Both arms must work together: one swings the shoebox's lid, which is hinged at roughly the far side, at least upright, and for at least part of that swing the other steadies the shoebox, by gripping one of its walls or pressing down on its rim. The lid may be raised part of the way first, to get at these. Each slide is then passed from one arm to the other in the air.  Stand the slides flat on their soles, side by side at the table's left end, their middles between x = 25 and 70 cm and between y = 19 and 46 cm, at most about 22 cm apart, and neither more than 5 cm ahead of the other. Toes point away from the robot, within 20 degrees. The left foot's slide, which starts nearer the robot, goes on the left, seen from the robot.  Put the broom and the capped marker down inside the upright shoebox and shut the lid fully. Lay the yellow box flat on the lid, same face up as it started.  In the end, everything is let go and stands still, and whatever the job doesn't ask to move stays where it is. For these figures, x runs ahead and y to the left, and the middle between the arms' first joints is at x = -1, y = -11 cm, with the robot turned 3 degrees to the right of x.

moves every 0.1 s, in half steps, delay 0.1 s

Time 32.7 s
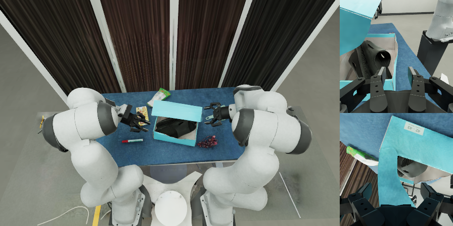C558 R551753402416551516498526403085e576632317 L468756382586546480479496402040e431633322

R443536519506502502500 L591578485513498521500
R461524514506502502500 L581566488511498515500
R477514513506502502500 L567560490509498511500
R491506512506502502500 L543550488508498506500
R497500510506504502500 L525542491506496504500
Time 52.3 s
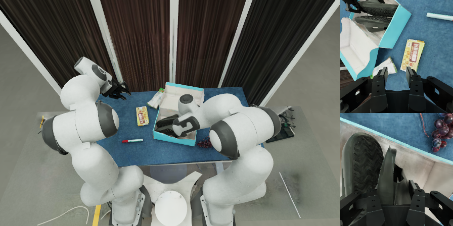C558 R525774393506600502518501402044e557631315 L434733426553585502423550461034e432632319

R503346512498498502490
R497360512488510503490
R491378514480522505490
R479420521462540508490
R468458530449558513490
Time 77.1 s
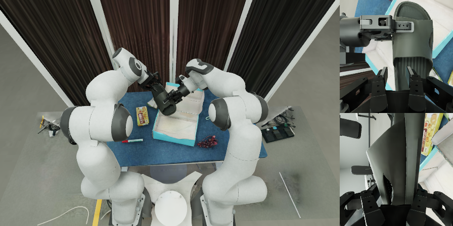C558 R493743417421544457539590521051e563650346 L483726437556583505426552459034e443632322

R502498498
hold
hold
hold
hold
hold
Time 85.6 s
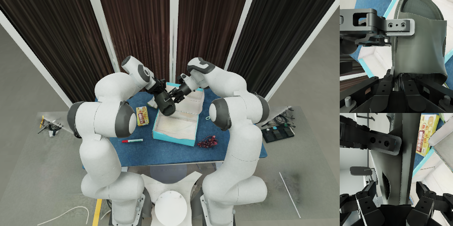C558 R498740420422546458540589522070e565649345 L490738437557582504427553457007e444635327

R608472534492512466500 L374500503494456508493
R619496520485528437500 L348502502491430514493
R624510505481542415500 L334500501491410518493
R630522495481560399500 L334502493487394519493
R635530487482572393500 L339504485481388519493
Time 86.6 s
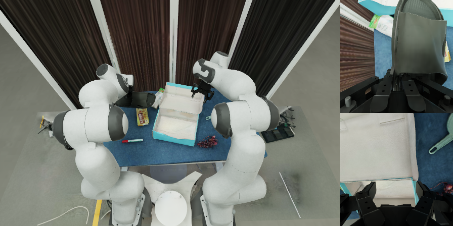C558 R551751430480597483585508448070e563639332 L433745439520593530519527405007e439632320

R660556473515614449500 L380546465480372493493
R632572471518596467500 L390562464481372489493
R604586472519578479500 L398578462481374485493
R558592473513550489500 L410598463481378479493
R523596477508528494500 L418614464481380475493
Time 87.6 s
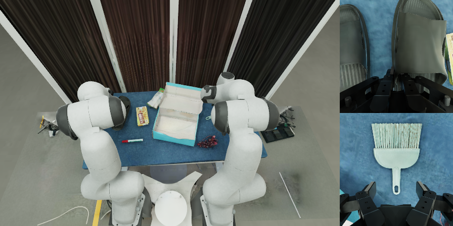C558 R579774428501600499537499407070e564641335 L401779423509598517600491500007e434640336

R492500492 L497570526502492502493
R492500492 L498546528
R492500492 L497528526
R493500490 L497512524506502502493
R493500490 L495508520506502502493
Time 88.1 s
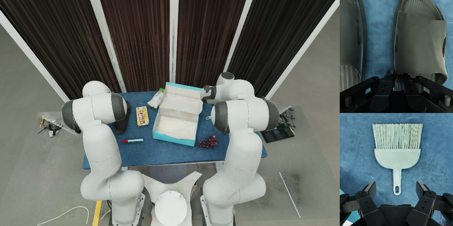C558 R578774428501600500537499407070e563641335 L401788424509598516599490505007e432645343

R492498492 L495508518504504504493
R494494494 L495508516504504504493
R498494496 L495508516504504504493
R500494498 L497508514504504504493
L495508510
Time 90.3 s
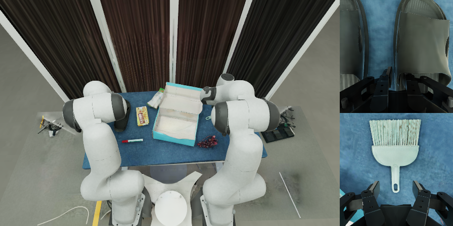C558 R577776426500600499536499407049e563641336 L399790426507598519600493504028e432647344

R498592506 L509456472498500496508
R498594506 L514430461
R500574508 L525392441498514492500
R499554512 L538362422497528490500
R499530516 L572358394491562483500
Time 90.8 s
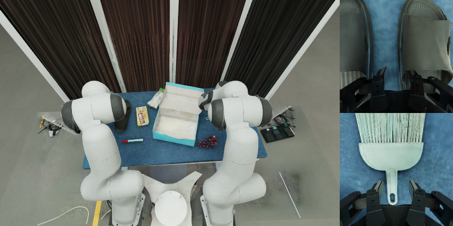C558 R577790424501600499536499407046e563647342 L398785426507598520600493501036e432644341

R497516518 L597366371487588479500
R497508518 L618400348481614479500
R497504516 L627430337479630483500
R497502516 L627460331474638491500
R497504514 L629480331472642497500
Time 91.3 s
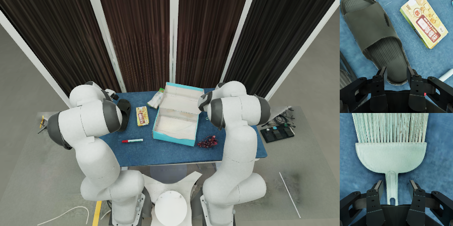C558 R577793424501600499536499407046e563649344 L414768409522597503581483445036e434633323

R497504514 L621504340470634504500
R497504514 L610520350468626508500
R497504512 L581524376471598510500
R500502508 L552524399475572511500
R500502504 L520508429483542509500
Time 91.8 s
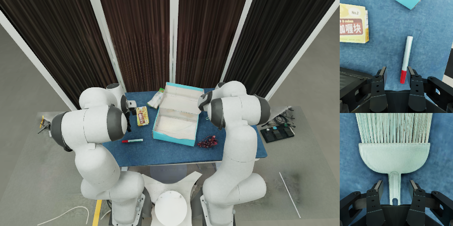C558 R577793426500600500536500407046e563649345 L436774388507596472516472405036e439631319

L497498448488522505500
L488488459492510504500
L486484463492504504500
L486482465494502504500
L486482465494502504500
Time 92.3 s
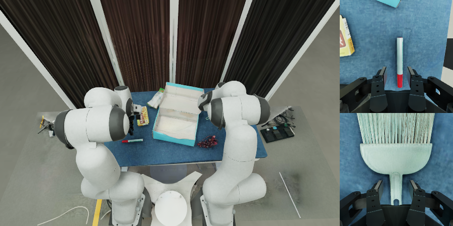C558 R577793426500600500536500407046e563649345 L438776385504595470508469405036e440632320

L488482467494500504500
L493482476
L499486484
L502490492
L504496498
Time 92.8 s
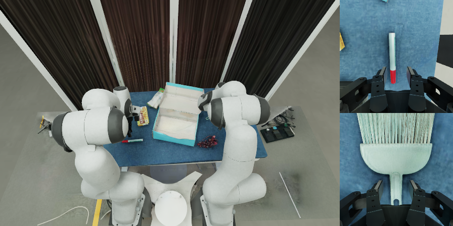C558 R577793426500600500536500407046e563649345 L436774381502594467507467406036e440631318

hold
L504504502
L502504502
L500504504
L498504504
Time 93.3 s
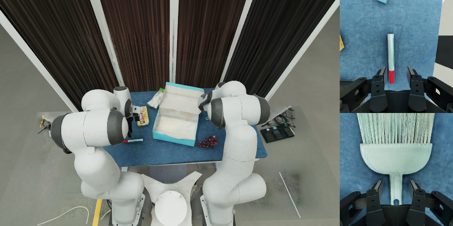C558 R577793426500600500536500407046e563649345 L436773381502594467508467406036e440630316

L498504504
L498504504
L500504504
L500504504
R500498500500500500460 L502516500506502500500
R500498500500500500460 L502526496512502501500
R500498500500500500460 L505554490526502501500
R500498500500500500466 L505576484538500502500
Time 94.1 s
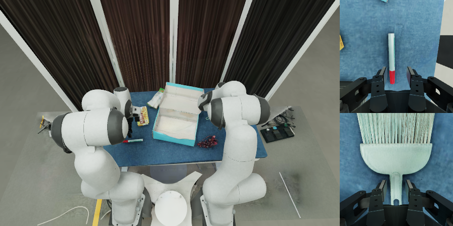C558 R577793426500600500536500407029e563649345 L436775381501595469508469405036e440630317

R500496500500500500475 L505586478538500502500
R500496498500500500480 L505584476532500502500
R500474498500500500480 L505566482522500501500
R498454498500500500480 L504552492514500501500
R494410496 L504534502510500501500
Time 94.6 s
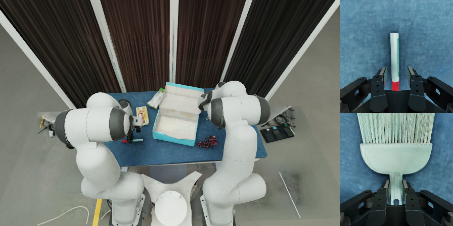C558 R577792427500600501536500407020e563648344 L436789377500599486508486401036e440632321

R491374489 L504522506508498500500
R485338481 L504512508506498500500
R479316473496502498490 L504506506
R468316464496506498490 L504502508
R458324458494508496490 L504502508
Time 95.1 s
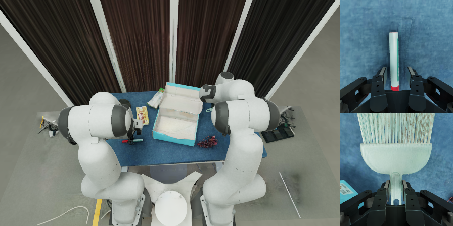C558 R574769429498600502537503407020e564639333 L436792377499599487508487401036e440633325

R431364448494514496490 L504502508
R405400443494518496490 L504502508
R373444435494524494490 L504502506
R354474430494530494490 L504502502
R342492427494536494490 L504502498
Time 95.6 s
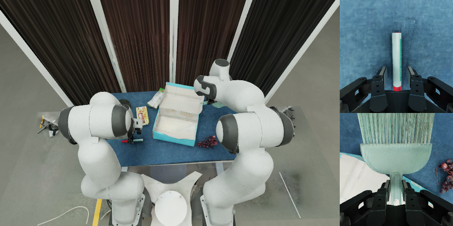C558 R554745423497600502527503404020e562631315 L436792378499599489509489401036e440634325

R342500427494540494490 L502500498
R346504430496546494490 L502500496
R351504434496550492490
R363506441498550492490
R373506449498550492490
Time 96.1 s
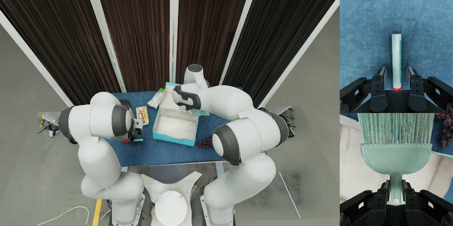C558 R523746412497600500504500400020e558630311 L437793378499599489509490401036e441634325

R402520461500544494490
R425532472500536494490
R461564488500526494490
R482592499500518492490
R498620504500512492490
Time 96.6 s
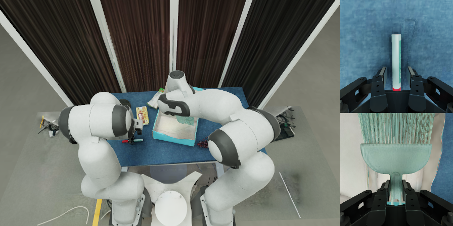C558 R505749404497600500482499402020e554630312 L437793377499599489509490401036e441634325

R504636506500506494490
R504648506500504494490
R502652506502502494490
R502644506502502494490
R502636506502502494490
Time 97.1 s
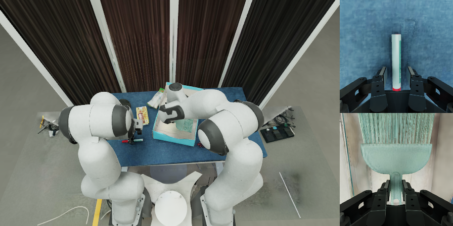C558 R505772404498600499480499402020e548636323 L437793377499599489509490401036e441634325

R500610506
R500588508
R497558512
R495538514
R495522514
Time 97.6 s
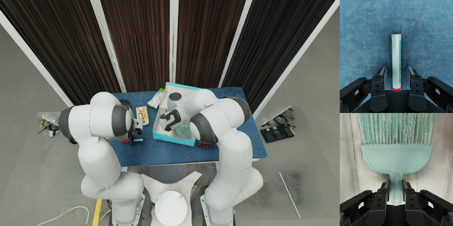C558 R505790403499600499479499402020e543644333 L437793378499599489509490401036e441634325

R495514514
R497510512
R497510510
R498510508
R498512508
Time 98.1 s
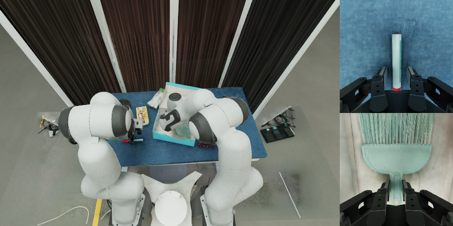C558 R505791404499600500479499402020e542645334 L437793378500599490509490401036e441634325

R498510508
R498508506
R500506504
R502502502
hold
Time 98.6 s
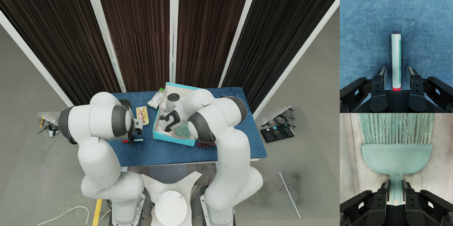C558 R505792405500600500479500402020e542646335 L437793377500599490509490401036e441634325

hold
hold
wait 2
R500498498500500500514 L500500500500500500464
R500498498500500500514 L500500500500500500464
R500498498500500500514 L500500500500500500468
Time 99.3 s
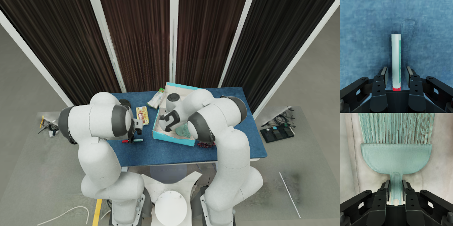C558 R505792405500600500478500402026e541646335 L437793377500599490509490401022e440634325

R500498498500500500508 L500500500500500500478
L500500500500500500486
L500500500500500500486
L500500500500500500486
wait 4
R502490500
R502482500
R502446498 L500498500
R502414496 L500496500
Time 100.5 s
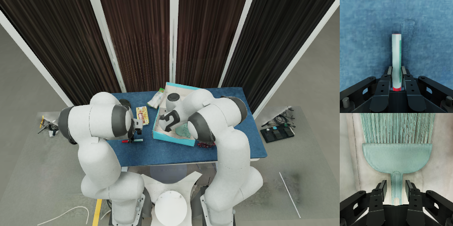C558 R504791406500600501478501402034e543644333 L437793378500599490509490401014e440633324

R504372492 L500474500
R507340486 L502454500500502500490
R531340484496484504500 L506410500498508500490
R553352481495470510500 L512372501498516500490
R589398481497448518500 L520348501498522500490
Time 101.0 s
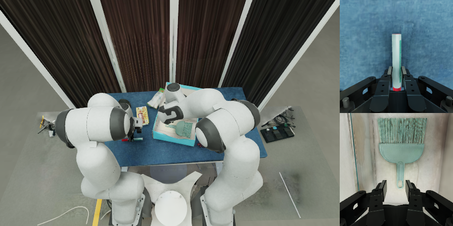C558 R505769408499600503482502402034e548636324 L437787378500599490507490401014e440631319

R581444478495454516500 L518378499500518500490
R593472477495444518500 L522380499498522502490
R565490475495456514500 L514422495498516504490
R573492478495446518500 L526430499494522504490
R557492481495454516500 L520456501496516504490
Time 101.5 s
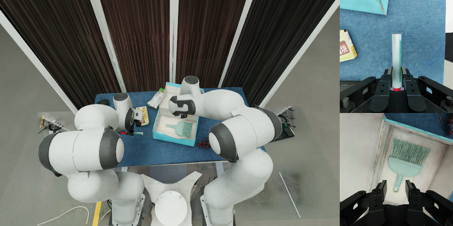C558 R521758408490599502513503401034e557631314 L441765379500600491495491401014e440626296

R575488482497442522500 L532448508494522506490
R561488483497452518500 L524462509494516506490
R579484484497440524500 L541464518492524506490
R563486485497450520500 L531476518494518506490
R581484486499438526500 L549480523492526506490
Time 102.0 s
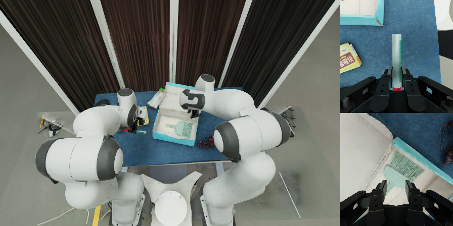C558 R535757407481598496544505410034e561630312 L448759380498599489483489402014e441626292

R559486489499450522500 L535486518494520506490
R580482494498434528500 L555488525492526508490
R558482497499446524500 L539494522492520508490
R586480501498428530500 L559496529489528509490
R599488515510418537500 L582500538485536509490
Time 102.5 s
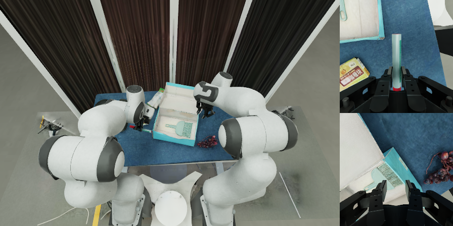C558 R550755405475596489569510428034e565630312 L456757382496599489471488405014e442626293

R613496528520406543500 L608500548483542511490
R591514553541418548500 L635506557481546513490
R553520549538442540500 L601510550485534511490
R529530560550454543500 L609516554483534511490
R505526550538466532500 L566516544487522509490
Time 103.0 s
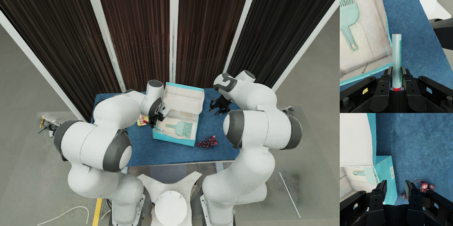C558 R568755409460591491588536470034e570632318 L476755387489598485450482415014e447627303

R502532566554470537500 L576520546485524511490
R501526558545478528500 L550516537489516509490
R504532570558478537500 L572522542487522511490
R505528560546482531500 L552518535489516509490
R506538574560478537500 L550544533491514510490
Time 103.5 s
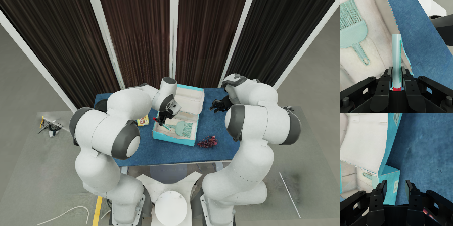C558 R570759418441580510581559500034e574636325 L490757392485597481439476425014e452631315

R505548586574474546500 L546570533491514510490
R493560584574474548500 L531610526493510510490
R490570576566478544500 L521640523495506510490
R481574563552482535500 L513652523498502508490
R471570555542486530500 L507650522500498506490
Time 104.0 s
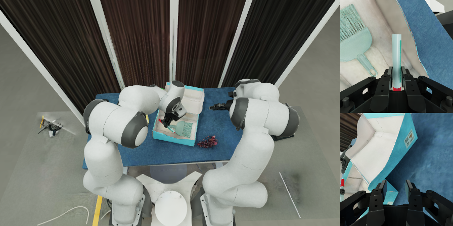C558 R571769426425561526566569530034e581643336 L495770393481596479434472430014e456636325

R469550548533490524500 L507624524502496506490
R474532543527494519500 L505600526504496506490
R484510537521496515500 L505568526504498506490
R492494532517498513500 L507546526506498506490
R497486528513500511500 L507530524506498506490
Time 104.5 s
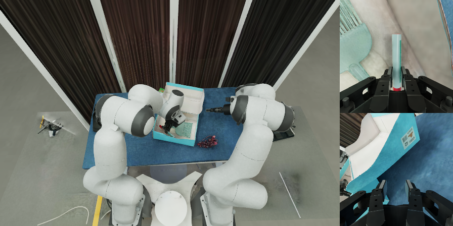C558 R567779430419551528558569543034e586653345 L495789393481595477434470431014e460644337

R497484524513502511500 L505522522506498506490
R495486522511502511500 L503518520506498506490
R495488520511502511500 L501518520506498506490
R497492516508502508500 L501518518504498506490
R499498512506500504500 L501518518504498506490
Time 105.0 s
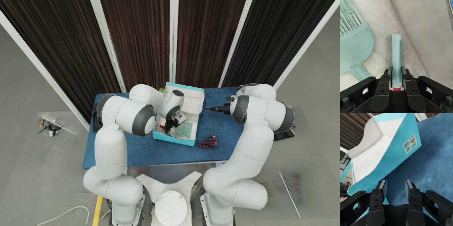C558 R567778432417547531556569546034e587654346 L495789394481595477434470431014e461645338

R500500506 L503518514504498504490
R498502504 L503516510
L502510506
L500502502
L498498502
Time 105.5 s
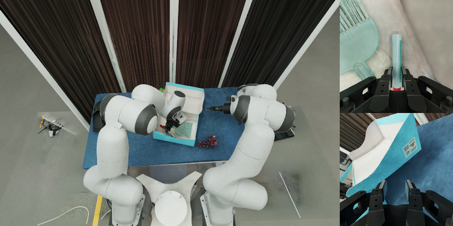C558 R566778433416545531555569547034e588655346 L496792395479595479436470430014e462646340

hold
hold
R500500498498500500466 L498498502500500500520
R500500498498500500466 L500498502500500500520
R500500498498500500469 L500498502500500500520
R500500498498500500478 L500498500500500500510
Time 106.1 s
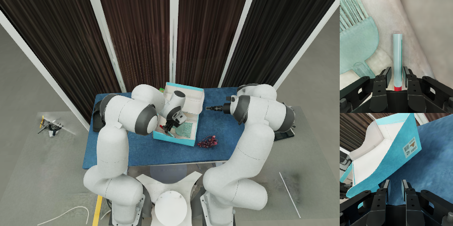C558 R566778433416545531555569547013e588655346 L496791396479595479436470429033e462646340

R500500498498500500487
L500500494
L500500494
L500500494
L500500494
L500500494
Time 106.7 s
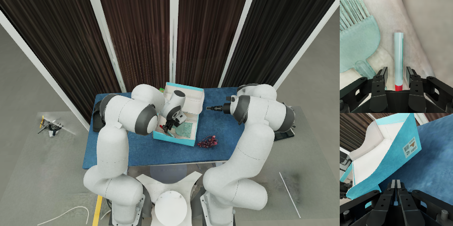C558 R566778433416545531555569547001e588655346 L496791396479595479436470429034e462646340

L500500494
L500500494
L500500494
L500492494
L500484494
R496508500 L500448494498498498500
R492516500 L500412494
R486528501 L495372488495488484500
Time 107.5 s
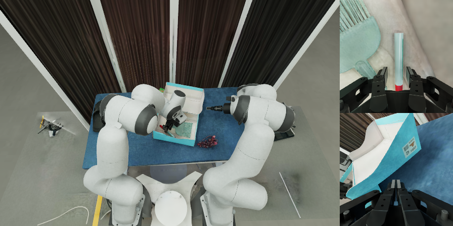C558 R566778433416545531555569546001e588656347 L496789396479595479436470429034e461644337

R482540503 L489344483492480468500
R480546505 L474344471487466441500
R481550511 L458356458484456423500
R487542515504504498499 L443396441483448411500
R491534518506504496499 L438428429483446405500
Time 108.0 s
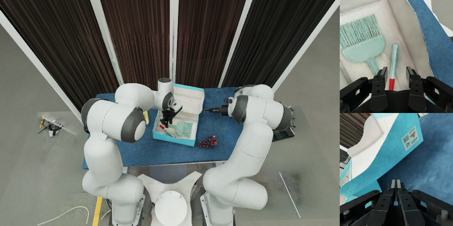C558 R563783431416545529553571545001e588657349 L497768395512595471444482419034e452636327

R495522518506504496499 L440464419485444405500
R499514518506504496499 L446484419487444405500
R501510518506504496499 L458504432492454421500
R501510518506504496499 L471516450495464436500
R501510516506504496499 L487526475500478458500
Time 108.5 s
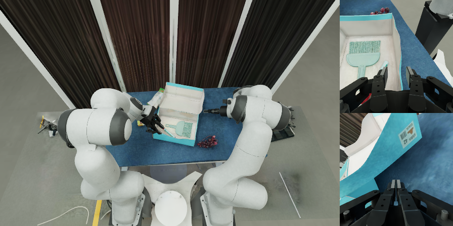C558 R562785432416545529554571545001e588659350 L485766380572566477473496404034e442632320

R499510514506504498499 L502538494503488474500
R500508508 L508534506505496484500
R502504504 L509526513505498488500
L507512520506498492500
R504498500 L505502526508498494500
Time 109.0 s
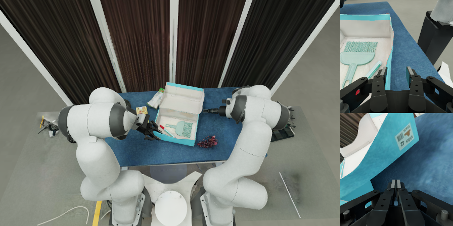C558 R562787434417546531555569546001e588660351 L485772376578559479477496403034e440634326

R502496500 L502494528508496494500
L503492526508496494500
L503492524508496494500
L501494522508498494500
L501494518506498496500
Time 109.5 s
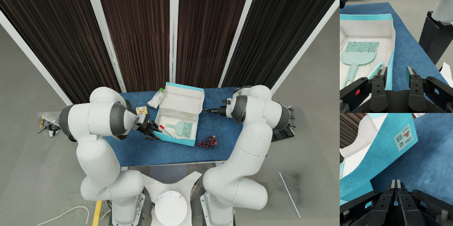C558 R562787434417545532555569546001e588660351 L485773378579558480477498403034e439635327

L499496512
L498498508
hold
hold
hold
